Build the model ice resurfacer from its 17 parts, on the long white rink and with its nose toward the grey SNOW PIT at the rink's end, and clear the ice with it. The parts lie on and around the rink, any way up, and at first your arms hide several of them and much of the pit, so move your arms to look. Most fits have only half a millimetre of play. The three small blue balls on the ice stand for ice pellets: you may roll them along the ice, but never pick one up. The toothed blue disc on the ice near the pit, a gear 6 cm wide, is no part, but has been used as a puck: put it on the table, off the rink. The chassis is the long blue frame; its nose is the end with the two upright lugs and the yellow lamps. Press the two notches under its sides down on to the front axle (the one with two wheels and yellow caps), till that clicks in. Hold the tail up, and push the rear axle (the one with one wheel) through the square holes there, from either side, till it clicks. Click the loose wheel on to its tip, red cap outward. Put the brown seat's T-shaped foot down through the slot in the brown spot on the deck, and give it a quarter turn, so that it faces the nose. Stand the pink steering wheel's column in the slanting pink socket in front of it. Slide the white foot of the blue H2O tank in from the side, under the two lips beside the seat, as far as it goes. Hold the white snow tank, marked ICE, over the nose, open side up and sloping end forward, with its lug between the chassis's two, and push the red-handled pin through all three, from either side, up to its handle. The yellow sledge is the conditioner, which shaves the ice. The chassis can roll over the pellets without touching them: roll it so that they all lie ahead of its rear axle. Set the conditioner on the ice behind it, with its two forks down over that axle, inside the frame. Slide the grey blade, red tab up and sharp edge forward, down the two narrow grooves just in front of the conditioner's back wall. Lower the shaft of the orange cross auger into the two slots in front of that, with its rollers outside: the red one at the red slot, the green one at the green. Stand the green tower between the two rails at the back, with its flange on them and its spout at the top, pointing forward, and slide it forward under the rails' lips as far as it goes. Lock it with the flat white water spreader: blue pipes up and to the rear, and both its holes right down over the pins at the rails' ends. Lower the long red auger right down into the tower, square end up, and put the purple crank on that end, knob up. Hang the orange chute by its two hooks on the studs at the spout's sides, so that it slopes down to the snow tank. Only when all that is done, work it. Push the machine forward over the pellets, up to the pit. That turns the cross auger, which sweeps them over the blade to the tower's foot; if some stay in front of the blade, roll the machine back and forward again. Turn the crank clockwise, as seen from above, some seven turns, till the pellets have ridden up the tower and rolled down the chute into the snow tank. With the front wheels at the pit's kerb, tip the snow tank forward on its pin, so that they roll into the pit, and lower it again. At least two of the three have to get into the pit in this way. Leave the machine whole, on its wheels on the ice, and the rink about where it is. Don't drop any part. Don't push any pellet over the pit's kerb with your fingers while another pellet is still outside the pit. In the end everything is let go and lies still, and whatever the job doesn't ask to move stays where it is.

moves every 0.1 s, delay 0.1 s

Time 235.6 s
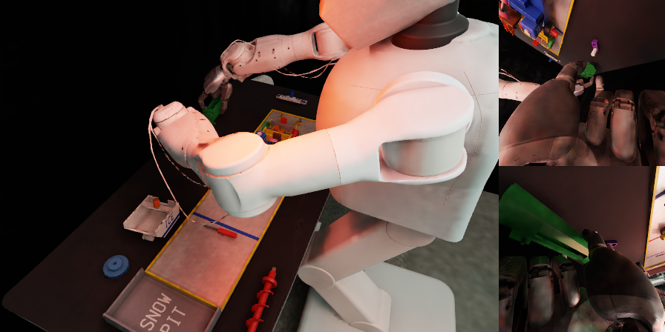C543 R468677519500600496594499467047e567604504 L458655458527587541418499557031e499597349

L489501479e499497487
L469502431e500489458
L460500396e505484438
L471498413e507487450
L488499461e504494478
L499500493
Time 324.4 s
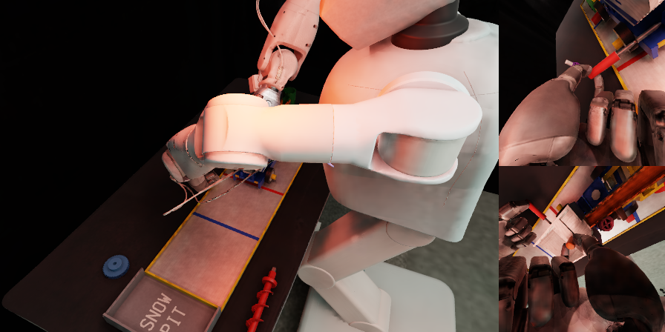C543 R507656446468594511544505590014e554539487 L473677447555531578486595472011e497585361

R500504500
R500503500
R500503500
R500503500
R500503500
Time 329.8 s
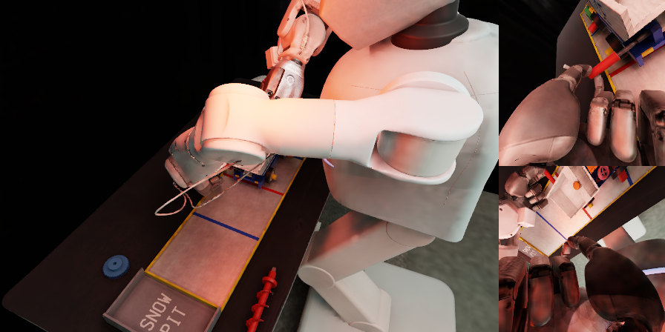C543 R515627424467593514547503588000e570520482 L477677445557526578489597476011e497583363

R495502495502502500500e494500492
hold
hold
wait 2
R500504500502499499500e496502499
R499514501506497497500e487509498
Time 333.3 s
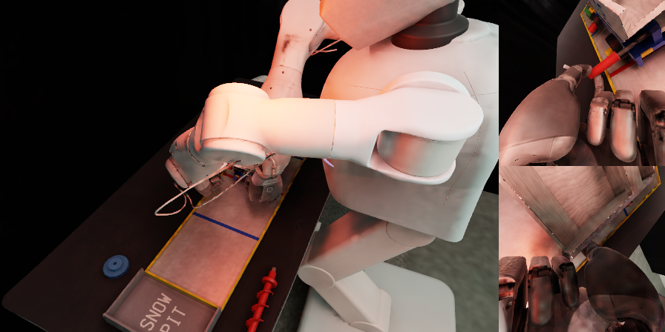C543 R513684425485569571526434570000e535579465 L478677445557526578489597476011e497582362

R498500501e499495494 L502500498
R498499500 L502500498
L503500498
L503500498e500494504
L503500498e500494504
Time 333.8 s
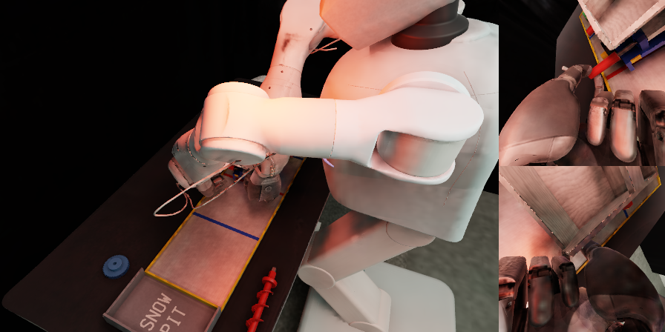C543 R513684425485569571526434570000e535578464 L479677444556525578489597476011e496581362

L503500499
L503500499
L503500499
L503500498
L503500498
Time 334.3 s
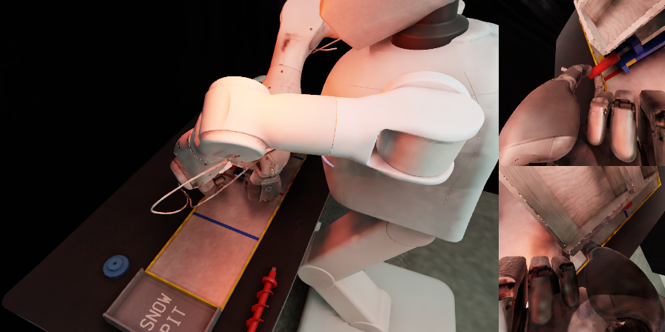C543 R513684425485569571526434570000e535578464 L481677443557526578489597476011e496580362

L502500499
L502500499
L503500498
L504500498
L504500498
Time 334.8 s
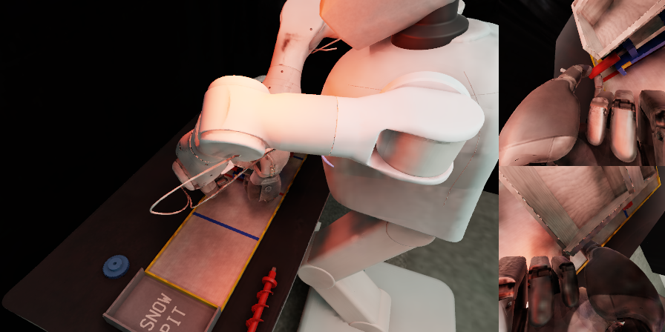C543 R513684425485569571526434570000e535578464 L482677443557526578489597476011e496579362

L502500498
L502500499
L503500498
L504500498
L503500498
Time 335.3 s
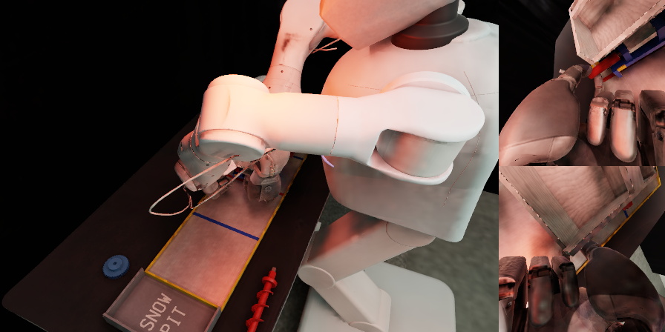C543 R513684425485569571526434570000e535578464 L484677442557526578489597476011e496578361

L502500499
L502500499
L503500498
L504500498
L505501498
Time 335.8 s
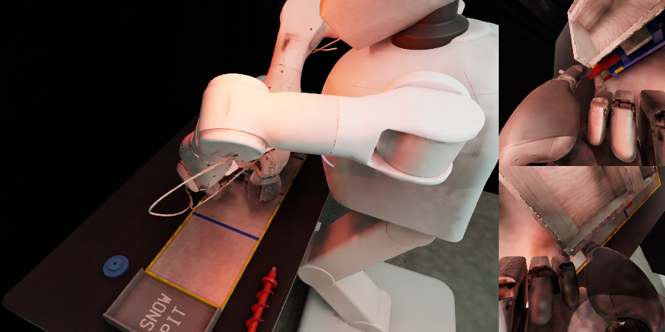C543 R513684425485569571526434570000e535578464 L484677441556526579489597477011e496578360

L504501498
L504501498
L504501499
L503501499
L503501499
L503501499
L504501499
L504501499
L503501499
R501500499 L503501499
R503500498 L503501499
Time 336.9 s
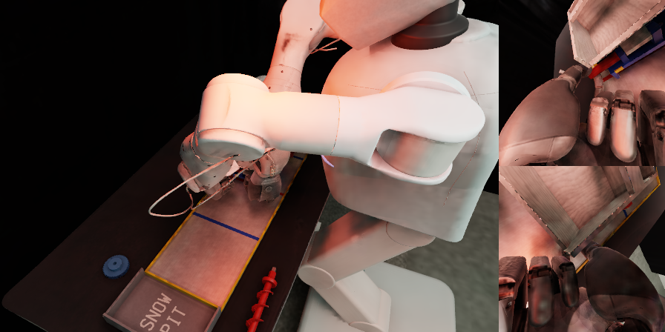C543 R513684425485569571525433570000e535578464 L485677441556526579489597477011e496577360

R505495497 L503501499
R506490497 L503500499
R504492498
R501492497 L499500500500500500516
R500488496 L499500500500500500516
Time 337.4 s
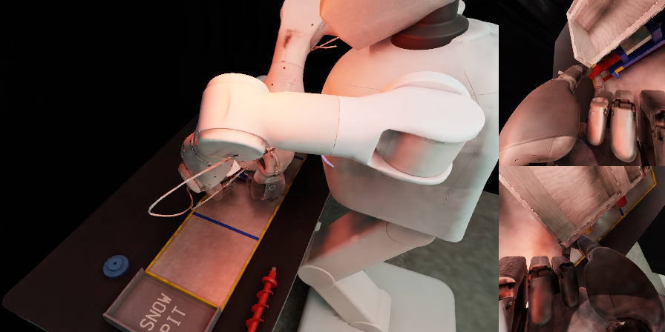C543 R515680424485569571526434570000e535575464 L486677441557525578489597476011e496577360

R500487496e499487496 L499500501500500501512
R499487496e499488495 L498500501
R498487495 L498500501
R499488496 L498500500
R500488496 L496498497
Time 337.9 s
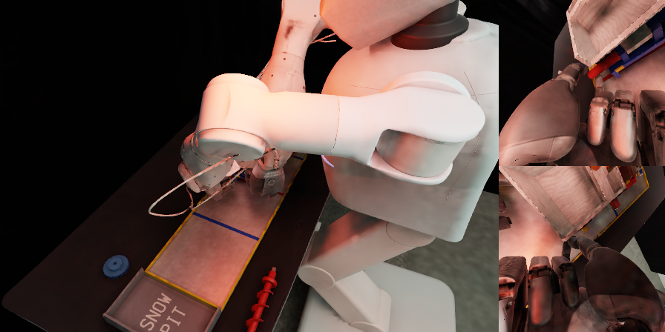C543 R514673422485569571526434570000e535570463 L485677441557526578488596476022e496577360

R500487496 L494497494
R499487496 L493497492
R499488496 L494497493
R499489496 L494497494
R500490497 L495498494
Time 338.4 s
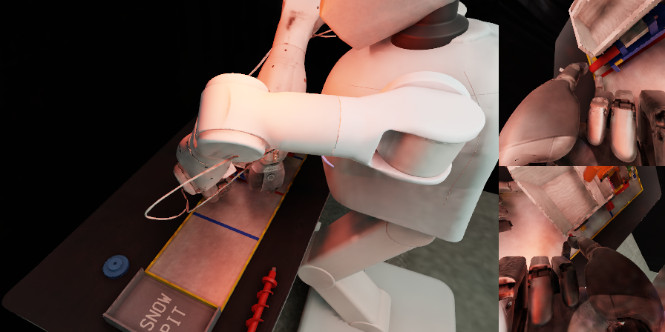C543 R513666419485569571526434570000e535565463 L483676438557526578488596476022e496575358

R500492497 L496498495
R498479493 L495484492500499500518
R497466489 L495470489500499500518
R498479493 L495480494501499500509
R500495498 L497495499
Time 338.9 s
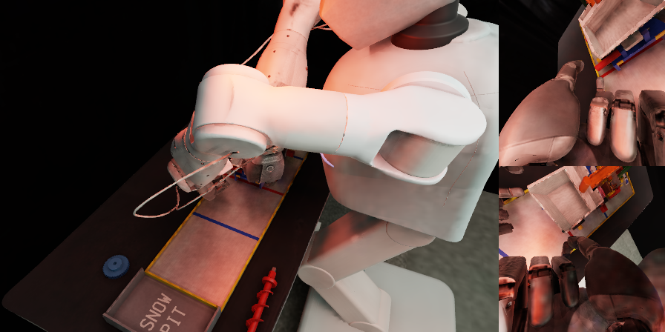C543 R512656416485569571526434570000e536560462 L481668434556526578489597476039e496571354

hold
hold
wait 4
R500498507501500500500e501495502
R499492524502498500500e506481508
R499484544504496501500e514464515
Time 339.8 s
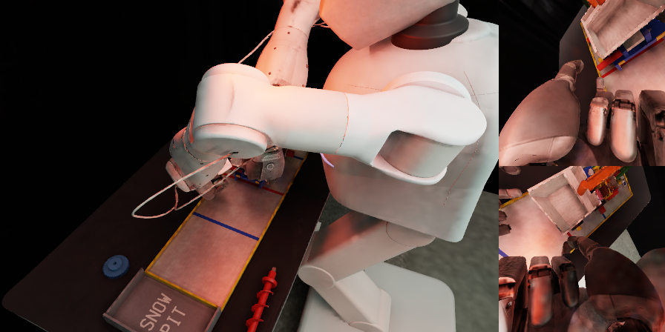C543 R512655419485568571525433570000e538556463 L481668434556525579489597477039e496570353

R503476559504497502500e523452520
R510470565503499501500e533445522
R519466563501501500500e541445521
R526466554498503500500e546449519
R529472541496503500500e546459515
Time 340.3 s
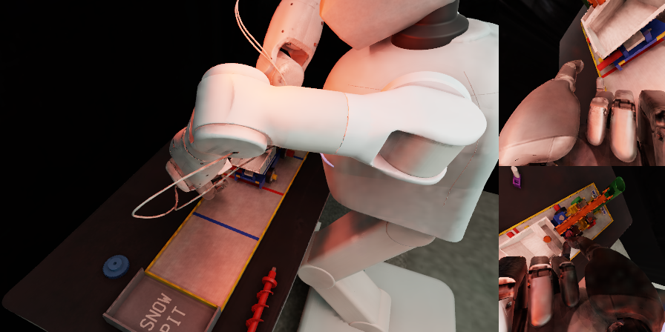C543 R521639452483566574524430568000e553531473 L481668434556525579489597477039e496570353

R524479526496503500500e538471511
R516488513497502500500e524484506
R506496504e509494502
hold
hold
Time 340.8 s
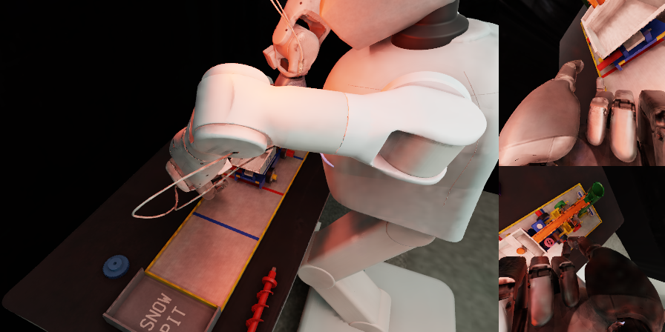C543 R528633459485569571525433570000e566520477 L481668434556525579489597477039e496570353

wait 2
L498501494497498500500e500496499
L494506478492492498500e501489494
L490511455485484496500e503481488
L490514433478476494500e505473482
L495513414473470491500e509468478
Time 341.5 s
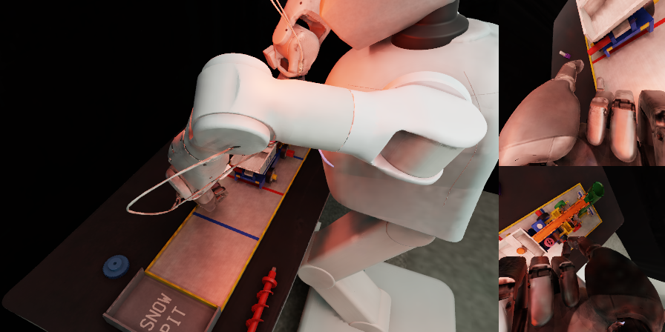C543 R528633459485569571525433570000e566520477 L477673415539540583503589455039e498562348

L507509401471465487500e512466474
L524504398472462484500e515467473
L540498402474462481500e517470473
L552493417477464480500e518474474
L555490438481469481500e517480478
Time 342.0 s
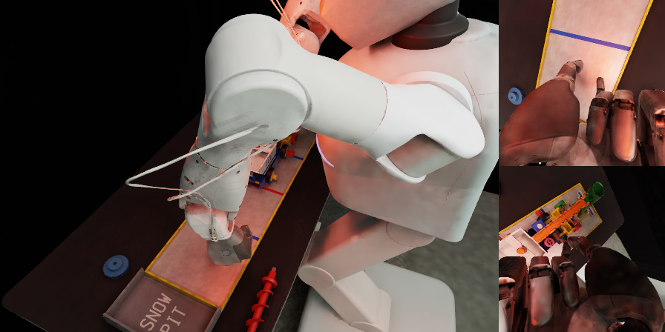C543 R528633459485569571525433570000e566520477 L494674363504574567566548442039e505547336

L548489459487476484500e513486483
L530493478493486490500e508492490
L511497493498495497500e503497496
L502499499
hold
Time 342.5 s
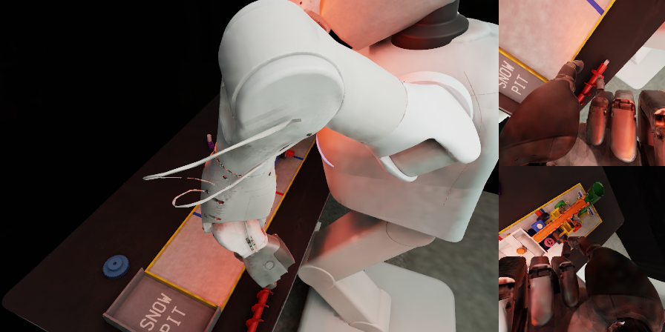C543 R528633459485569571525433570000e566520477 L508671352501582558584530455039e509543329

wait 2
L506508494499496498500e497507495
L516521483496489494500e494521485
L519523480495488493500e495523483
L510511490498494497500e498511491
L502502498
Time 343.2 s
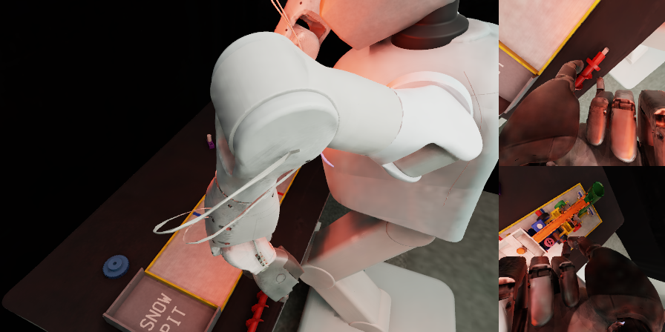C543 R528633459485569571525433570000e566520477 L513678347500584554591523465039e508548325

hold
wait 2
L501505503500500498500
L501511506499500497500
L502512506499500496500
L502509504499500497500
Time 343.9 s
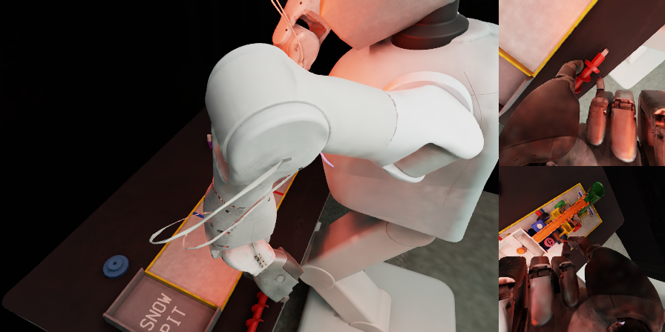C543 R528633459485569571525433570000e566520477 L514682348503584554592519466039e505552326

L501509505499500497500
L501511506499500497500
L502506503499500498460
L501501500499501499460
L500500500500500500468
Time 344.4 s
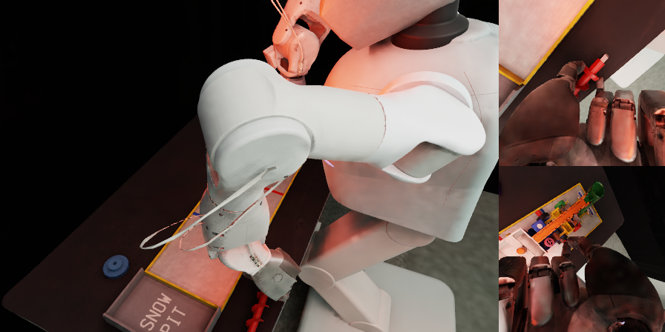C543 R528633459485569571525433570000e566520477 L514686350506585553592515465034e503556328

L500500500500500500468
L500500500500500500468
L502487506
L504473512
L504467513
L503466512
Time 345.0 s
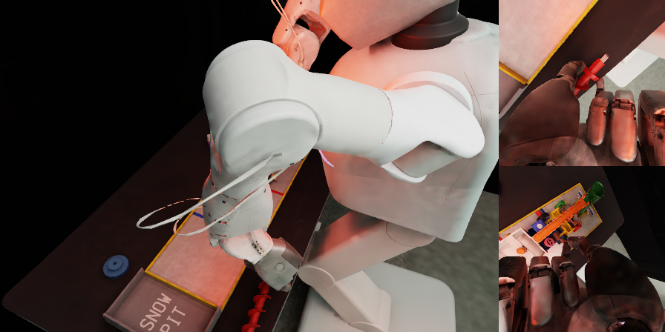C543 R528633459485569571525433570000e566520477 L515678354506585553593515465034e505551328

L501481507
L499496501
hold
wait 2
L498500508502500501490e499501500
L491500530509498504490e498504499
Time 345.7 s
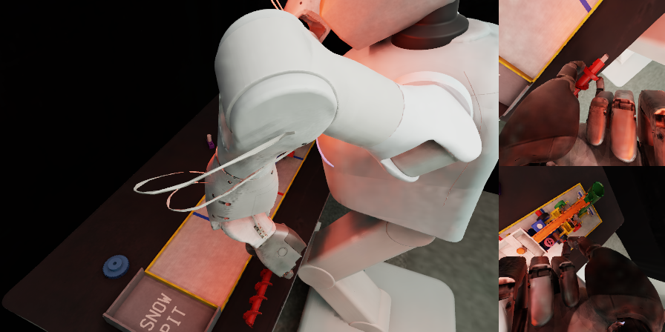C543 R528633459485569571525433570000e566520477 L516671357506584554592516465034e508545328

L481498557519495509490e497508496
L472491579526492513490e496511494
L463479590529488516490e496514494
L455466592530483517490e496515493
L449454584530478517490e496515492
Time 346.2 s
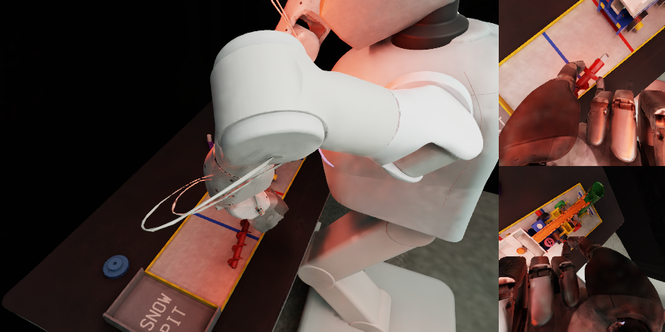C543 R528633459485569571525433570000e566520477 L498662400474548584587549499034e506550326

L446446569528475515490e497515492
L448445550524475511490e498513492
L455451531519476508490e499511493
L465463517514480505490e499509495
L479478508508488502490e500505497
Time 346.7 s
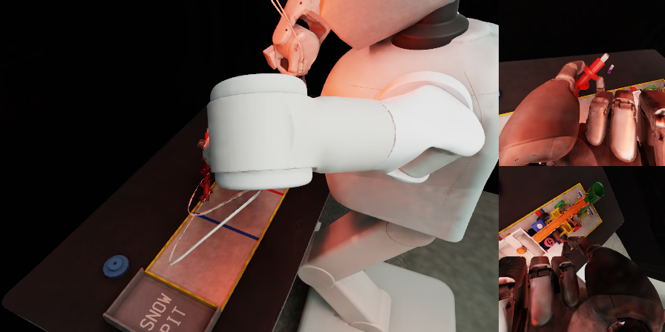C543 R528633459485569571525433570000e566520477 L472636424432504573563554556034e505557323

L492492502503496501490e500502499
hold
hold
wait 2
L500501503501499500490e498502502
L500503510505498501490e494510507
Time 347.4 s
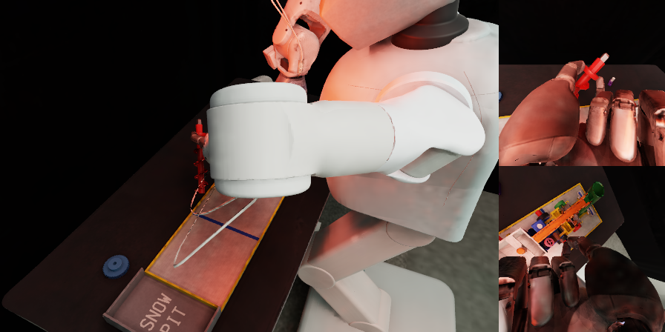C543 R528633459485569571525433570000e566520477 L470634425429501570560552560034e504560323

L500505519509496501490e489520512
L502507525512495500490e487528516
L503509525514493500490e487534518
L504510522515492499490e490537518
L505510518514491498490e493535516
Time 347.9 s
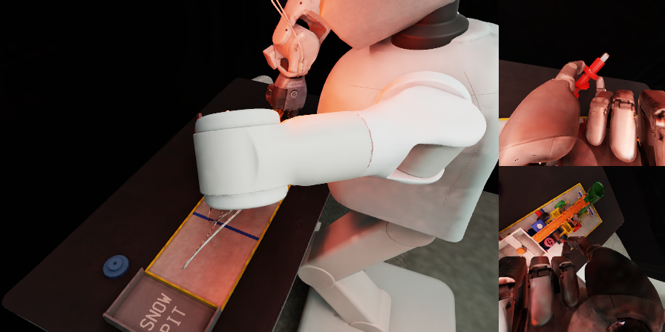C543 R528633459485569571525433570000e566520477 L470637437421485560552536578034e499572330

L505508513511492498490e496529513
L503505507507495499490e499518507
L501503502e500507502
hold
hold
